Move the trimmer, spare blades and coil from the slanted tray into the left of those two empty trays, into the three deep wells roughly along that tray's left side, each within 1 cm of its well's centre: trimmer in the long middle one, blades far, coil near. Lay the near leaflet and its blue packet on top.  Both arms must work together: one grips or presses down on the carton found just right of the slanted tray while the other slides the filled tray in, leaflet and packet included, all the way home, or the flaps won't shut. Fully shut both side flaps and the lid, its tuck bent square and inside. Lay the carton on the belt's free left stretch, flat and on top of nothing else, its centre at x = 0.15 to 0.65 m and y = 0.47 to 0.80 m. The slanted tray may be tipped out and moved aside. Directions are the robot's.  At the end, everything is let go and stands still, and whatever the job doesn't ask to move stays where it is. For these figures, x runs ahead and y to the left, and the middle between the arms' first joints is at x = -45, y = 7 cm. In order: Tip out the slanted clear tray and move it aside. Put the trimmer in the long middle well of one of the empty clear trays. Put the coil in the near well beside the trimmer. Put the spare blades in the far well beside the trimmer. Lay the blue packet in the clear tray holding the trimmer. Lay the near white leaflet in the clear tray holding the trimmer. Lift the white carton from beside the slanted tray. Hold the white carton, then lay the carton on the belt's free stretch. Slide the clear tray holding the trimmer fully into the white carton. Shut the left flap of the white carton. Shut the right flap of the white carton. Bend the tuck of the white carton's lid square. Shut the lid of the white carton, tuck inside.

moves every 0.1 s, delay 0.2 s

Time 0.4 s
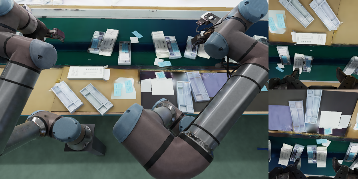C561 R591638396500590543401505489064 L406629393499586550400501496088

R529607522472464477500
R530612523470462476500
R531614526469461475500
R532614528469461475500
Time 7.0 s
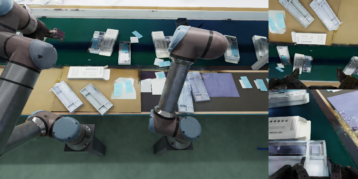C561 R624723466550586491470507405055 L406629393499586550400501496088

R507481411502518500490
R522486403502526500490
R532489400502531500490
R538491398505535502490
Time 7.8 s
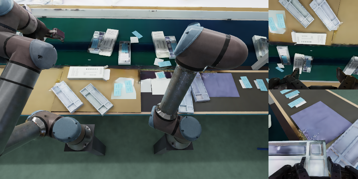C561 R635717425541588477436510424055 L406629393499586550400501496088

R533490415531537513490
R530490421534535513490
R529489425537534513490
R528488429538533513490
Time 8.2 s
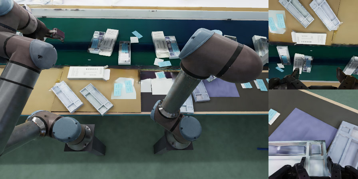C561 R644715403524596486414515451055 L406629393499586550400501496088

R527488431539533513490
R525490435541531513490
R524492438542528512490
R519497447543522510490
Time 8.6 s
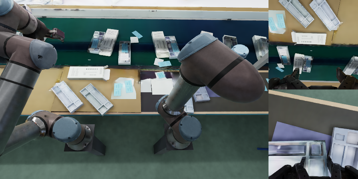C561 R651713386511599511403513481055 L406629393499586550400501496088

R515502455544517507490
R511506464545511504490
R507510470546507501490
R505512474546505499490
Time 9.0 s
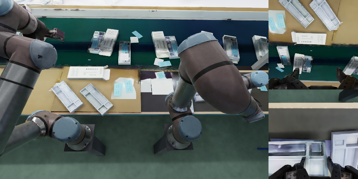C561 R656714374505590543400504502055 L406629393499586550400501496088

R504513477546503498490
R503512479544503497490
R503511480542503497490
R503509481539503497490
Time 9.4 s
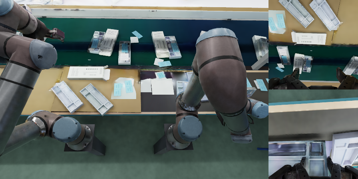C561 R656718367504564576400500505055 L406629393499586550400501496088

R503507482536503497490
R503506483533502498490
R504504484531502498490
R504504485529502498490
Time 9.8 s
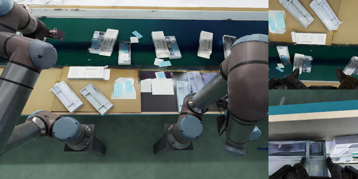C561 R656720364505541591400498506055 L406629393499586550400501496088

R503504486526502498490
R503504487525502499490
R502504487524501499490
R502504488522501499490
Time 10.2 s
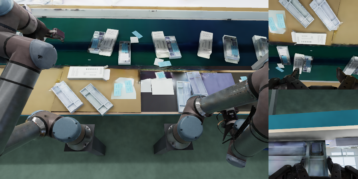C561 R657722360505518598400496506055 L406629393499586550400501496088

R502504489520501499490
R501500494514501499490
R501497499510501499490
R501493504505501499490
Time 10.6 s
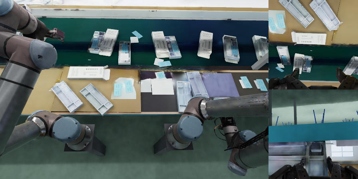C561 R657723358506500600400495506055 L406629393499586550400501496088

R501490507
R502485511498500499490
R502480514495500499490
R501478515493500500490
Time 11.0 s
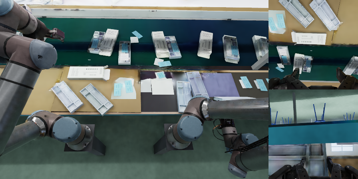C561 R657721359506496600400495506055 L406629393499586550400501496088

R501478515493500500490
R501484511494500500490
R501489507496500500490
R500494504
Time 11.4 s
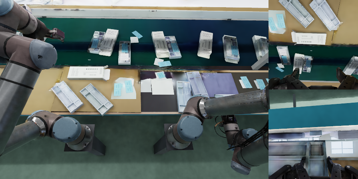C561 R657716363506501600400495506055 L406629393499586550400501496088

R500497502
R500498501
hold
hold
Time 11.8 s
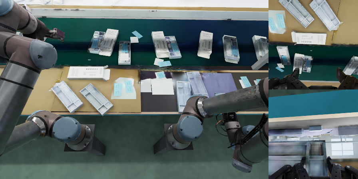C561 R657715363506503600400495506055 L406629393499586550400501496088

hold
hold
hold
hold
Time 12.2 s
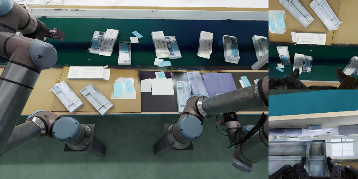C561 R657714363506503600400495506055 L406629393499586550400501496088

R504500501493500500490
R508499502486500500490
R514498503474500500490
R519497504465500500490
R525496505458500501490
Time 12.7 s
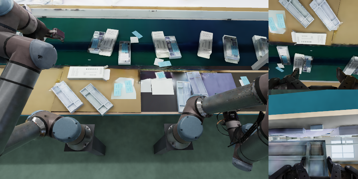C561 R658714364506510599400496506055 L406629393499586550400501496088

R528495505453501501490
R533494505450502500490
R536494504448502500490
R541494503446502499490
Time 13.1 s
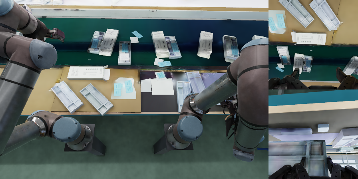C561 R663715365504544590400498505055 L406629393499586550400501496088

R545494502446502499490
R550495502446502498490
R554497501446502498490
R563502500446502498490
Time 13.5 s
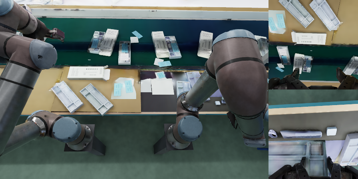C561 R673714366504582557400502505055 L406629393499586550400501496088

R571506499446502499490
R584512498446501499490
R594518497446501500490
R599521496447500500490
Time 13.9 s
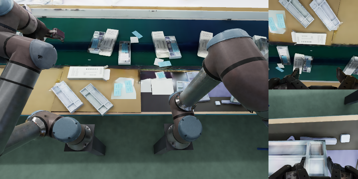C561 R690716366506599516400506504055 L406629393499586550400501496088

R601524496448500500490
R592524496453499500490
R583523496458499500490
R563525498468499500490
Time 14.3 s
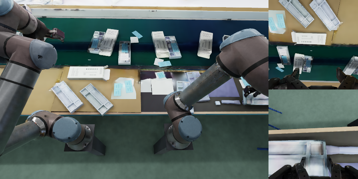C561 R711721366507597478400508502055 L406629393499586550400501496088

R546527498477499500490
R529529499485500500490
R517530499491500500490
R509523499495500500490
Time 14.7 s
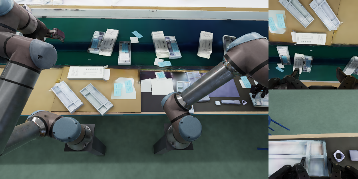C561 R725726366508588454400509499055 L406629393499586550400501496088

R504516500
R502510500
R501506500
R501503500
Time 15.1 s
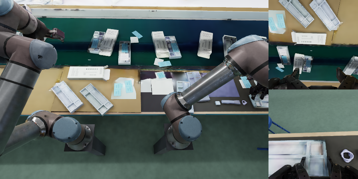C561 R727731366509587451400509498055 L406629393499586550400501496088

R501503500
R501502499
hold
hold
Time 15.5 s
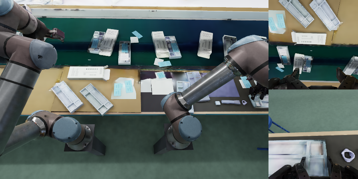C561 R727732366509586450400509498055 L406629393499586550400501496088

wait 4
R500501500500500500514
R500501500500500500509
R500501500500500500509
R500501500500500500509
R499492505500500500509
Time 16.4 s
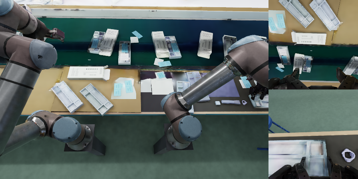C561 R728732366509586450400509498061 L406629393499586550400501496088

R498483509
R491472514502506499500
R484463517504512497500
R471468512508526494500
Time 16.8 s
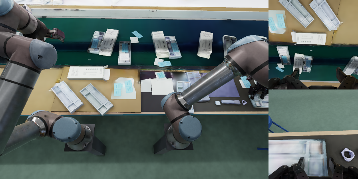C561 R727730367508586450400509498064 L406629393499586550400501496088

R459477505512538491500
R449485498515547489500
R443493492517553488500
R440496489517556488500
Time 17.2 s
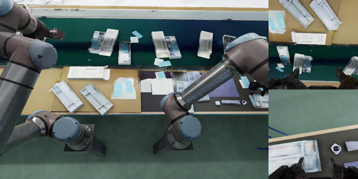C561 R718723369501590457405514527064 L406629393499586550400501496088

R440497489518557487500
R440498489518558487500
R440498489518558487500
R441499489518557487500
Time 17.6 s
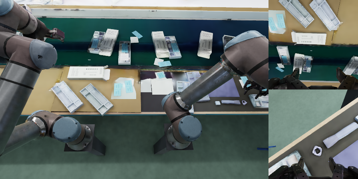C561 R704723366494596473429515569064 L406629393499586550400501496088

R442499489517556488500
R448499490516550489500
R454499491514545490500
R463499493511536492500
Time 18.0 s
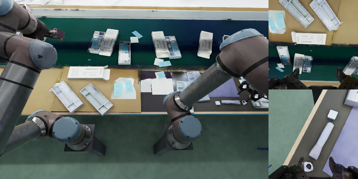C561 R692723363495599488464510593064 L406629393499586550400501496088

R471499494509528494500
R481499496506519496500
R489499497504511497500
R494499498502506498500
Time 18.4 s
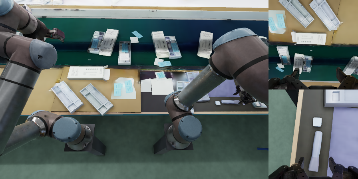C561 R683723361499600498494501600064 L406629393499586550400501496088

R497499499501503499500
R499499499
hold
hold
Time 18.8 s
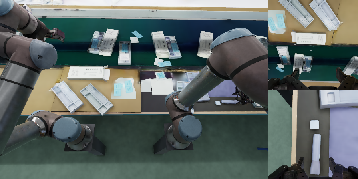C561 R682723361500600500498500600064 L406629393499586550400501496088

hold
hold
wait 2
R498509501500501500482
R497518501500503500482
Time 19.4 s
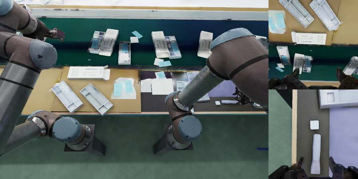C561 R682723361500600500498500600064 L406629393499586550400501496088

R496528501500503500482
R496537502500503500490
R497536502500502500491
R497533502
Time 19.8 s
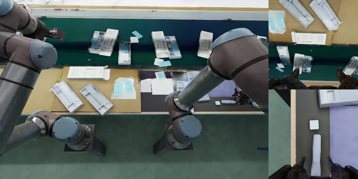C561 R681727361500600500500500600046 L406629393499586550400501496088

R498524501
R498516501
R499509501
R499505501
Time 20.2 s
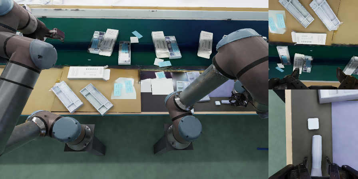C561 R681734361500600500502500600046 L406629393499586550400501496088

R499503501
R499502501
hold
hold
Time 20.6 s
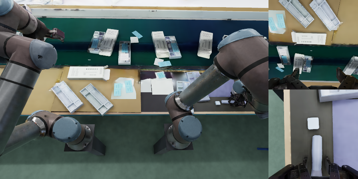C561 R681735361500600500502500600046 L406629393499586550400501496088

hold
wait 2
R500499500500500500460
R500499500500500500460
R500499500500500500460
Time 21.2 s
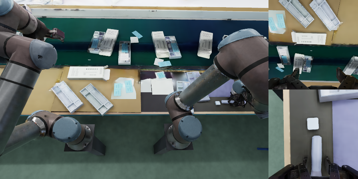C561 R681735361500600500501500600046 L406629393499586550400501496088

R500498500
R501498500500500500463
R501498500500500500475
R501487500500500500475
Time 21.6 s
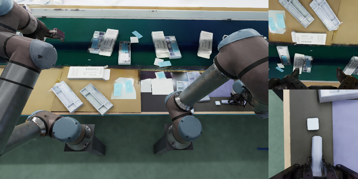C561 R680735361500600500501500600026 L406629393499586550400501496088

R501476500500500500475
R487459502500493500490
R474447504500486500490
R446455508500471500490
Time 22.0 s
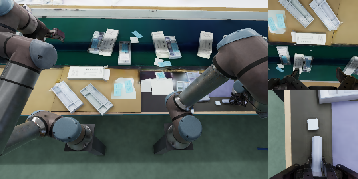C561 R680732361500600500501500600026 L406629393499586550400501496088

R421467511500458500490
R401482514500448500490
R389492515500442500490
R384497515500439500490
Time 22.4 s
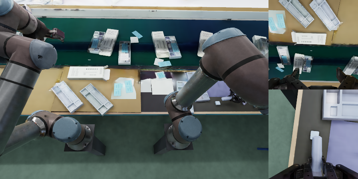C561 R664720364500600500470500595026 L406629393499586550400501496088

R381500515500437500490
R380501515500437500490
R380502515499436500490
R384505514499440500490
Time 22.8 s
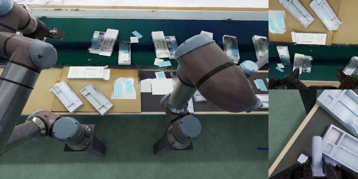C561 R639719366500600501432500573026 L406629393499586550400501496088

R388507514499443500490
R401511512499453500490
R412514510500462500490
R431514507500473500490
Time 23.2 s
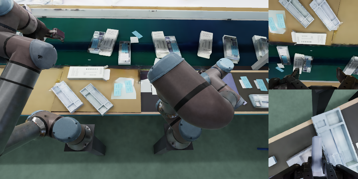C561 R611720370500600500405500532026 L406629393499586550400501496088

R447513505500481500490
R465510503500488500490
R479507501500493500490
R489504501500496500490
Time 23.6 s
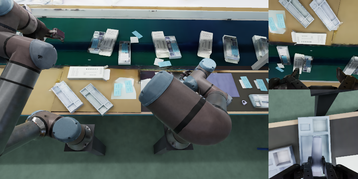C561 R595723371500600500400500510026 L406629393499586550400501496088

R494503500
R497502500
R498501500
R499501500
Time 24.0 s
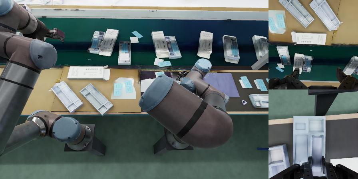C561 R593724371500600500400500507026 L406629393499586550400501496088

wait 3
R500508501
R500515502
R500519502
R500522501
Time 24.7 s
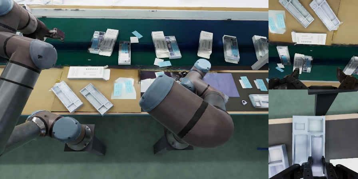C561 R592726371500600500400500506026 L406629393499586550400501496088

R500517501
R500511500
R500506500
R500503500
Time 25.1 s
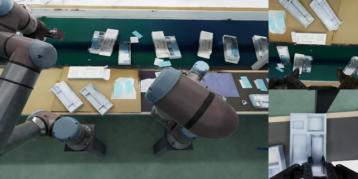C561 R592730371500600500400500506026 L406629393499586550400501496088

hold
hold
hold
hold
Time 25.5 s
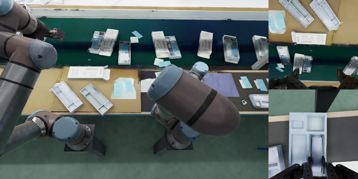C561 R592731371500600500400500506026 L406629393499586550400501496088

hold
R500499500500500501525
R500499500500500501525
R500499500500500500525
R501498500500500500525
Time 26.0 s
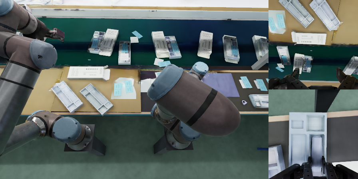C561 R592731371500600500400500506026 L406629393499586550400501496088

R504487500500500500523
R506476500500500500508
R529472497
R551471494
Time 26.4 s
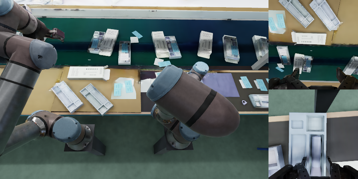C561 R593728371500600500400500506051 L406629393499586550400501496088

R578479490
R598486487
R612493485
R620497483
